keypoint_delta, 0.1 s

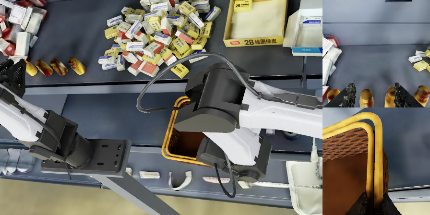R -161 942 463, -18 63 75, 81 53 -26, 13. L -591 579 557, 29 13 95, 96 -2 -29, 41. Camera 699, -31 81 50, 93 36 0

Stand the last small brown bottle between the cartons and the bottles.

R510536523539507504518490508 L500500500505499499496499501
